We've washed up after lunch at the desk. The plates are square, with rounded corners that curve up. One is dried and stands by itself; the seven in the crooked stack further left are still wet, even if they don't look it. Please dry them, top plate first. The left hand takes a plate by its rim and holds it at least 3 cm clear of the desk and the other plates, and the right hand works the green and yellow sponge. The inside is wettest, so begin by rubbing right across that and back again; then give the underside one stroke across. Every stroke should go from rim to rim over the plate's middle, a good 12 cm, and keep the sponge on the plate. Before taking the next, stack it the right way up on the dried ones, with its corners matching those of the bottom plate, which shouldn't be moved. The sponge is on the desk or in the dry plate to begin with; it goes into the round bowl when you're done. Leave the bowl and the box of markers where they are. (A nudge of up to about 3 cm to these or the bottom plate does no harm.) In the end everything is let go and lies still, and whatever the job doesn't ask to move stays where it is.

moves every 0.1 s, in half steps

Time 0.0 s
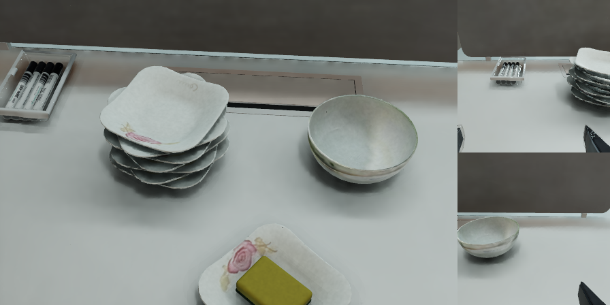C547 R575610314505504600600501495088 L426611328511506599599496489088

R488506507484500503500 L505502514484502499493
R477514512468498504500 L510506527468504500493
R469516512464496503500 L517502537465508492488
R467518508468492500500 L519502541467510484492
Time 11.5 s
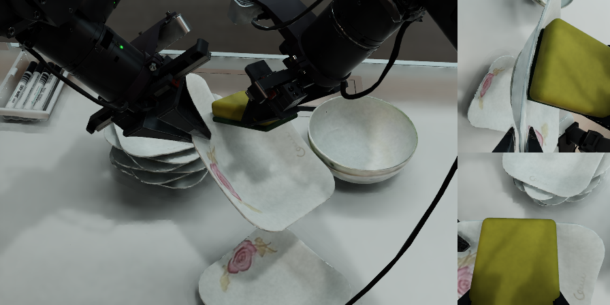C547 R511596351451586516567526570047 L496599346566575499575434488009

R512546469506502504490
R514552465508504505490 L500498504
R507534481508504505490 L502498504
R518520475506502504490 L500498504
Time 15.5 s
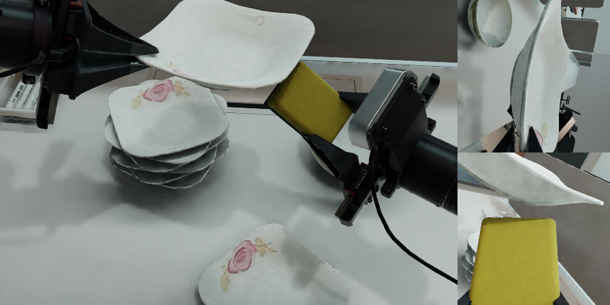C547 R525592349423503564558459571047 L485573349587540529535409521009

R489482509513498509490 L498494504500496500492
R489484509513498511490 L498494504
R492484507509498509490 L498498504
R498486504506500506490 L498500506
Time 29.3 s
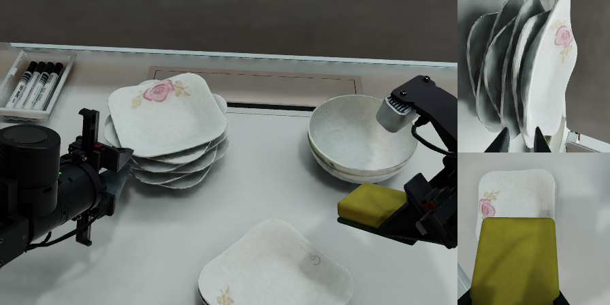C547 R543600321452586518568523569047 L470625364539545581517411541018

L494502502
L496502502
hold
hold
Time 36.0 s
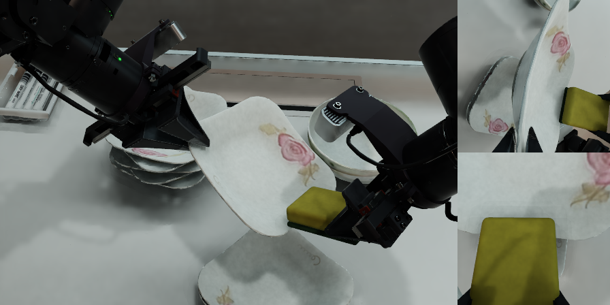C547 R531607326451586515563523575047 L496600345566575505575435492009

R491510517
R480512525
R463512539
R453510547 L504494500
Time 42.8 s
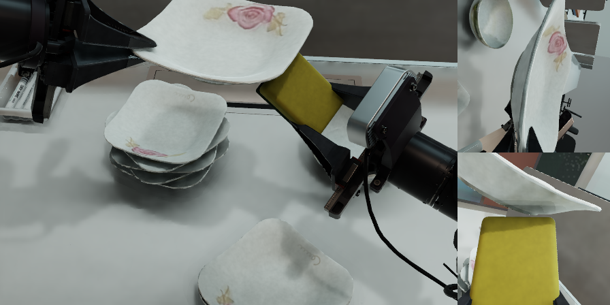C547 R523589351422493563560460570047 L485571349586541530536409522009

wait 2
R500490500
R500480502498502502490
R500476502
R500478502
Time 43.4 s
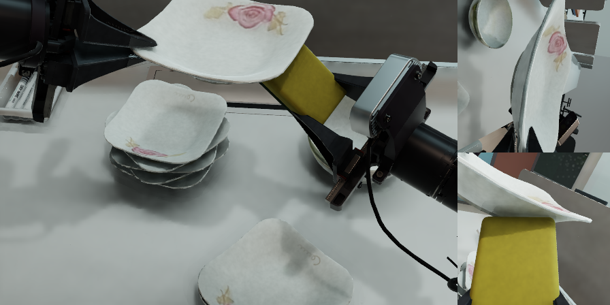C547 R523586351423493563560461569047 L485571349586541530536409522009

R482500503500508506490
R464522503507516512490 L498504500
R448530502511522515490 L500506498
R444524498513522517490 L502504496
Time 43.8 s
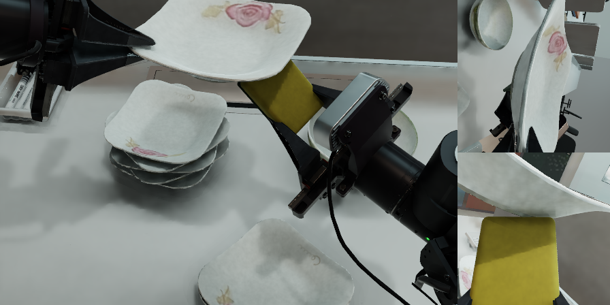C547 R516591352431487572570463561047 L485571350586541531536409522009

R448504502515524517490 L502502498
R450492502515522517490
R454486503515524517490
R460488507513526517490 L498502504
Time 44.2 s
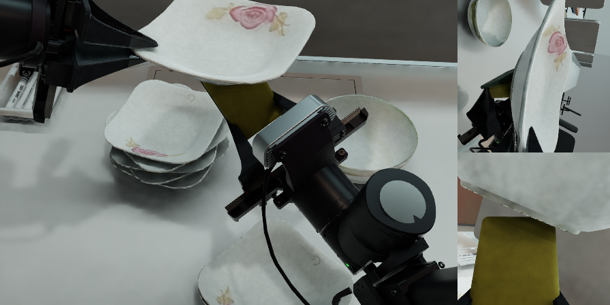C547 R506592352444476579582467548047 L485571349586541529536409522009

R448488506509526511490 L498502504
R436488503503524508490 L498502504
R454490499502514504490 L498502502
R464494497500514502490 L498502502
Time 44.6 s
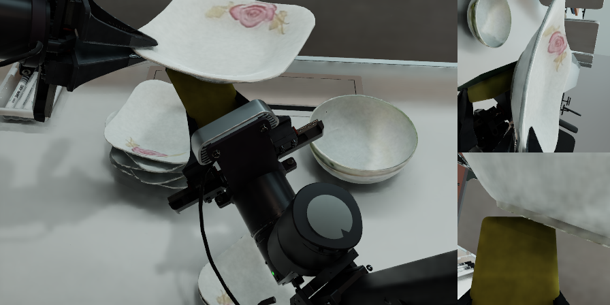C547 R497591353457473586589471535047 L485571349586541530536409521009

R466494498500518502490
R456496497498520504490
R452494495498518504490
R448480498498518504490
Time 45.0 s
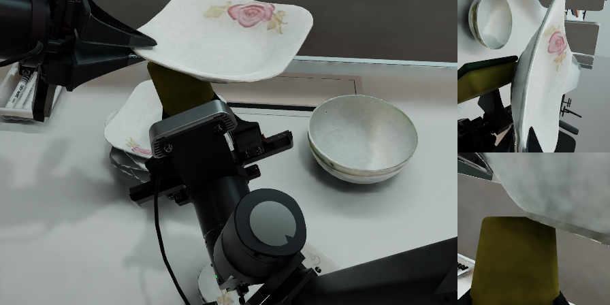C547 R491592354470474592594475524047 L485571349586541530536409522009

R444464498498520502490
R436452497498518502490 L502502496
R427444493500514502490 L505506490496504498492
R433476489 L505510490494504500492
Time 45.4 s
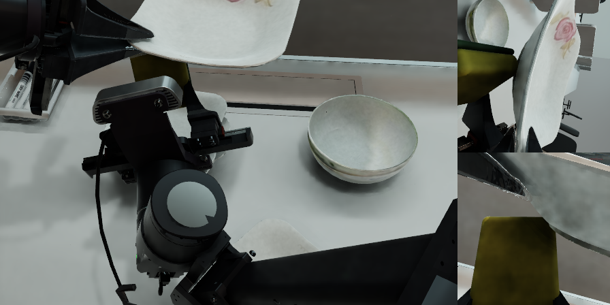C547 R482587355489479597597478506047 L485570349586540530536409520009

R445508482508488499490 L503512492492502501492
R486544479494484494490 L495508518508488503492
R502554472483476487490 L496498532528480502492
R511544457477468486490 L499500540540476503492
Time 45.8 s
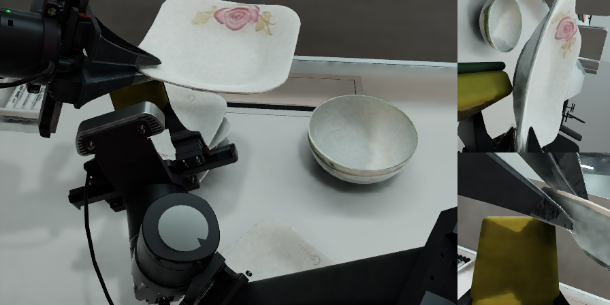C547 R480593350478484596595474517047 L486577350583544534538410522009

R518538449475464486490 L505500540546478505492
R528534444477462486490 L505506540551480508492
R534530441477460486490 L505510538553482512492
R540522443479458487490 L506518532553490518492
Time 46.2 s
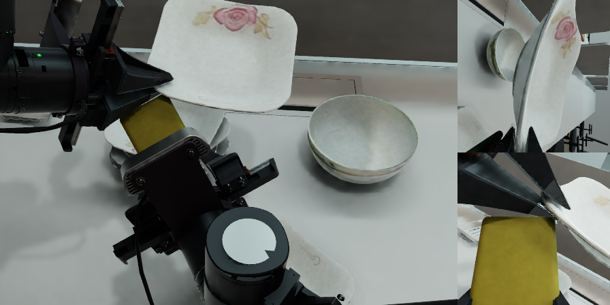C547 R487598340456501590586470542047 L488585353576541550544411506009

R542512443479458489490 L504524528552494522492
R548510448473462490490 L505530512537502519492
R555512454469468488490 L510534501523508514492
R559520460461476487490 L517534485502516504492
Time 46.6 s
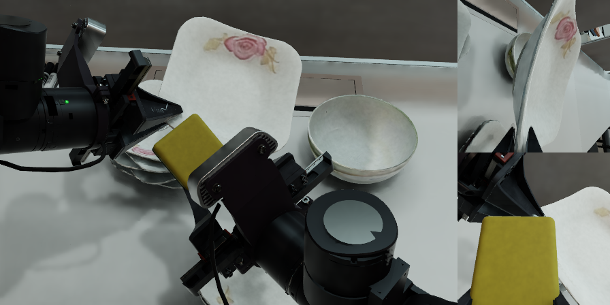C547 R498597332440516578574474562047 L489596353574544551555417493009

R562530466457484483490 L522534474490522497492
R540528475467490486490 L517514479494518494492
R543524481467496488490 L514518475489518493492
R557520482463498487490 L516526469485522491492
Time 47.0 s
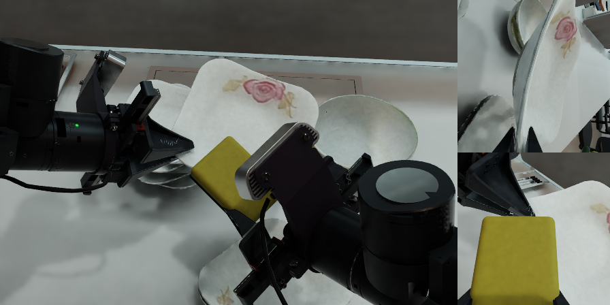C547 R506599328438533571569481569047 L492603347579548539553415495009

R545512487471498490490 L514518477487518493492
R547518485469498486490 L514520471485518491492
R559520484461498485490 L516524467487520489492
R573514485457498483490 L519534457485524487492
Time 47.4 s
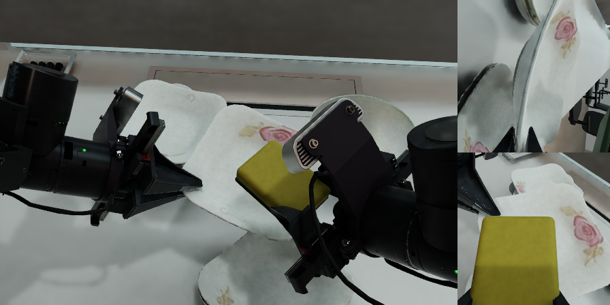C547 R519599328444553563571491570047 L495613339585550519550413503009

R573518479455494483490 L521536456485524489492
R568522475453490481490 L521530462493522488492
R562520476453490483490 L520526467499522486492
R536516477467490490490 L515510481503516488492
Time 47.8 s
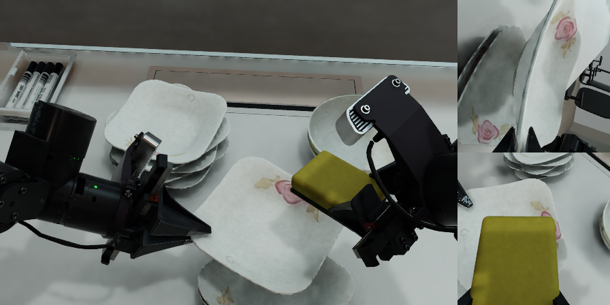C547 R533600327450572547570502571047 L497622331588548504548412507009

R530514476470490494490 L513504487507512489492
R529510480470488494490 L513502487509512489492
R531508482472490494490 L513508485507512491492
R519510481478490498490 L511500491507510491492
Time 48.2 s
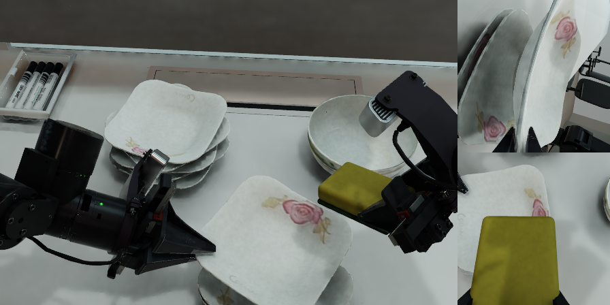C547 R539600326452580536568508573047 L498626328589546500546412505009

R513506481480492499490 L510496495509508491492
R511504483480492499490 L510496495509506491492
R511504483480492499490 L510496493507506491492
R511506481482492499490 L510494495507506491492
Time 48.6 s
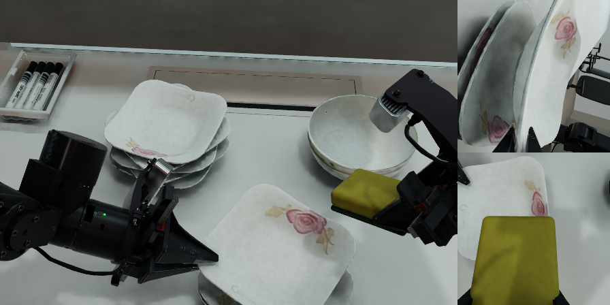C547 R542600325454585526566514573047 L499628326589545498545411503009

R509504483482492499490 L508494495507506491492
R509502483482494501490 L508496495507508491492
R505504486484494501490 L508492497507506491492
R501504484488496503490 L508488499508506493492
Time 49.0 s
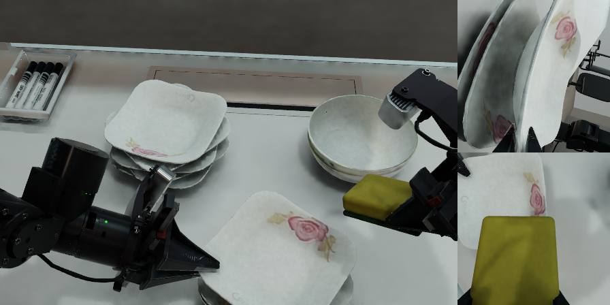C547 R545600324455587520566517573047 L499630325589545497545411502009

R495504486492496505490 L506484502508504493492
R493502488494496504490 L506484502508504493492
R493502488494496504490 L506484504506504494492
R493502488494498504490 L506484504506504494492
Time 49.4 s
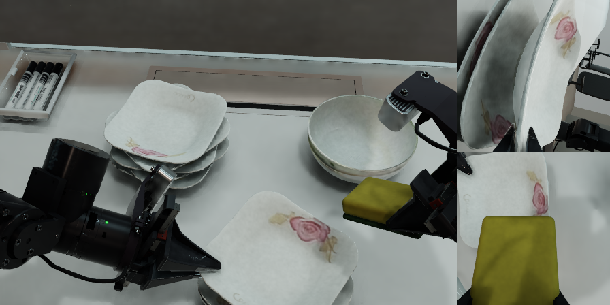C547 R545601324454587518565518574047 L499630325590544497544410501009

R495502492 L504486504506502494492
R498502496 L502490502
R498502496 L500496502
hold
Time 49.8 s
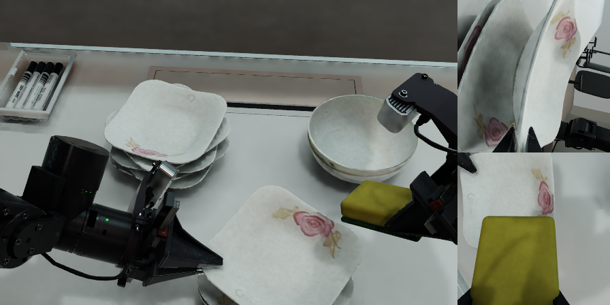C547 R544601323453587517564520574047 L500628325591542497542409498009

hold
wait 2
R502498506508490503490 L494480506498494500492
R503494510517482507490 L489460513496488500492
R501490516525474510490 L485446519494484500492
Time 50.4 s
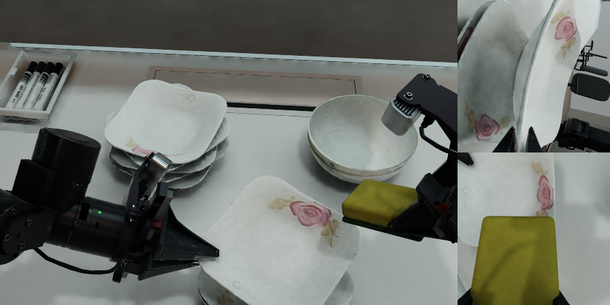C547 R545601324450585518559519579047 L499623326591540499540409500009

R499488520531470512490 L482446525494480502492
R498486522535470512490 L480446527494476504492
R496486524537470513490 L478444530494474504492
R492482527537474515490 L478440532494474502492
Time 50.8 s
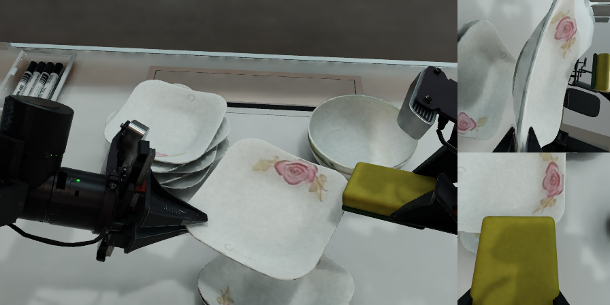C547 R545599327439576524544507590047 L496611330591540509539408507009

R490482529539476517490 L478438534492474503492
R486480531541478519490 L478436534492474503492
R482478533542482521490 L478434534494472502492
R476474536542486525490 L480432533494474498492
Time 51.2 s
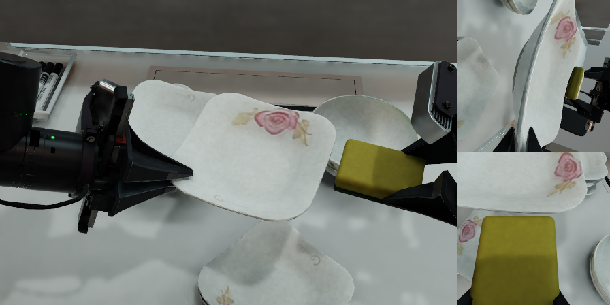C547 R542597332428561531533491594047 L492598335590539520537408516009

R475472538542490527490 L482432533494474496492
R471470540540494529490 L484432531494478496492
R467468542538498529490 L484430529496480496492
R463462545538502531490 L486430527496484494492
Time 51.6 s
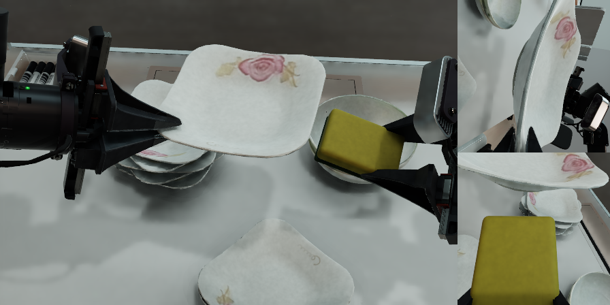C547 R537595339418540541533476591047 L490584339589536527531407522009

R463460541536502532490 L488438525496486496492
R474466530526502522490 L491460519496490498492
R478466526521502521490 L495470514494494502492
R478472524521504519490 L495474514494496502492
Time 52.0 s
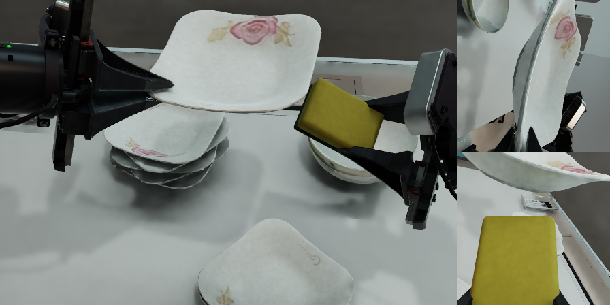C547 R532591343414521546538468587047 L489575341589535529528407525009

R478474524521504519490 L495470512
R485476521517504515490 L497478510
R489478521515504513490 L497486508496498504492
R491480519513504511490 L497490508496500506492
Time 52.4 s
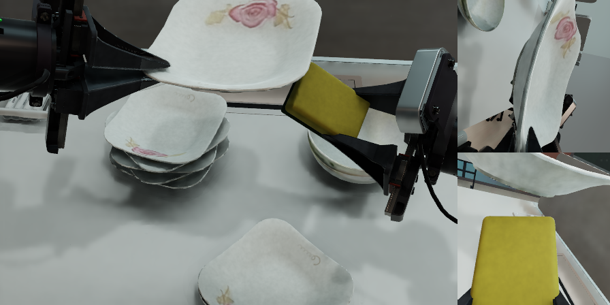C547 R529588346412509547541464584047 L489571342589536528528408527009

R489482517513506511490 L497490508497500508492
R491482517513506511490 L497490508499500508492
R491482517513506511490 L496490506499500508492
R491480517513506511490 L496492506499500508492
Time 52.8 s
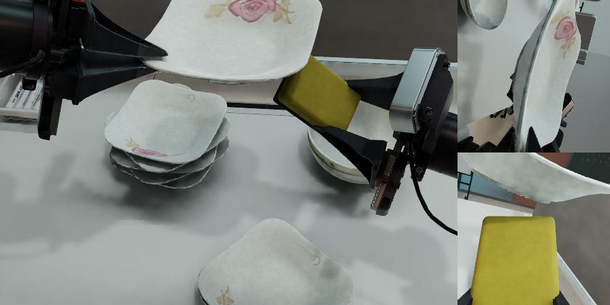C547 R526587348412501548544462582047 L488568342588539526532410528009

R495482512511506509490 L496496506
R501486508506506506490 L496502506
R503490508504504504490 L498502506
R503492508 L499502508
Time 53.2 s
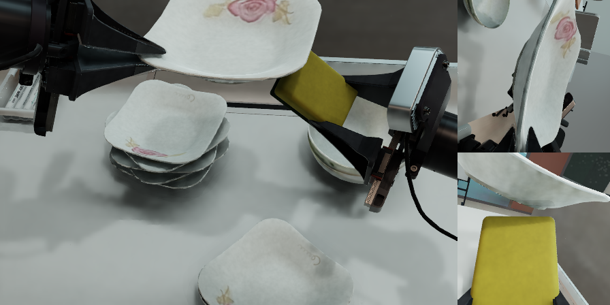C547 R526586348412498548545462581047 L488568342588541525533410529009

R502492506 L499502508
R502490506504504500490 L500502506
R502492506 L500500506
R500494504 L498500504
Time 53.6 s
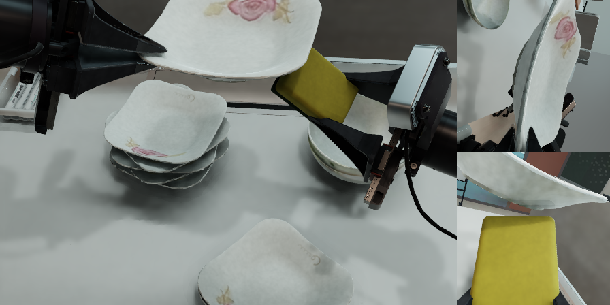C547 R526586349413497549546462580047 L488568342588541526533410529009

L498502504
hold
hold
hold
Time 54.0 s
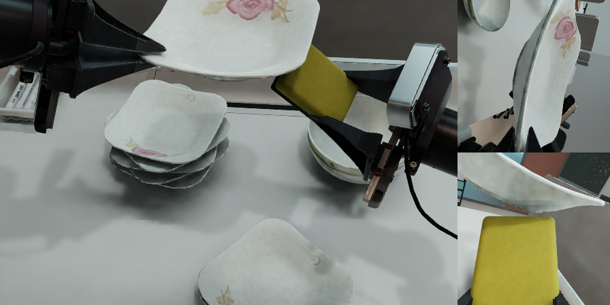C547 R526585349413497549547461579047 L488568343587541526534410528009

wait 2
R500486506
R501470510502502500490
R501466508
R500472504
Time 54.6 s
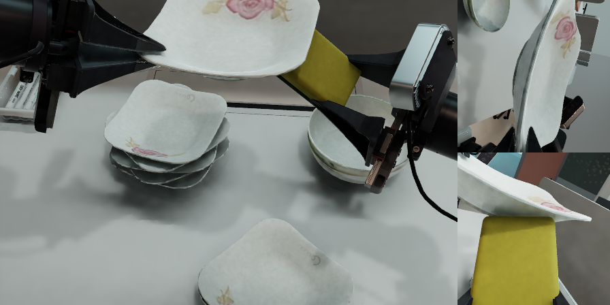C547 R526581350413497550547461579047 L488568343587541527534410528009

R482500499502508506490
R466524496509516511490
R449530494513520517490 L502502496
R445522494515520519490 L504498496
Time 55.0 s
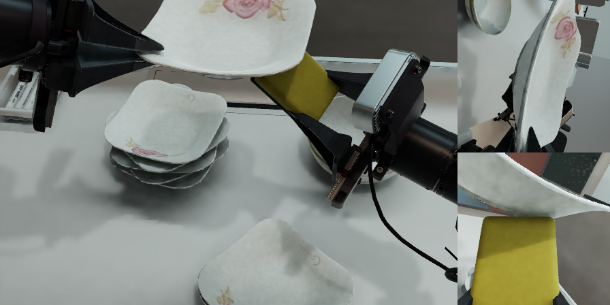C547 R520586351420490560558462572047 L487568344587542528534410529009

R448502496516522521490 L504498496
R450490496518520521490 L504498494
R452482495517520519490 L504500496
R460484499515524519490
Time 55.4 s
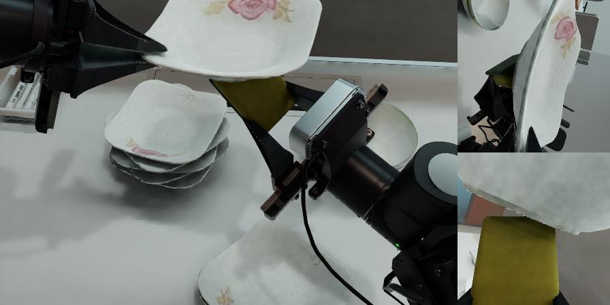C547 R509587350430478568570464561047 L488568342588541526534410528009

R450486498509526515490 L498502502
R437486492505526512490
R457486493502518506490 L498502502
R470488494502516506490
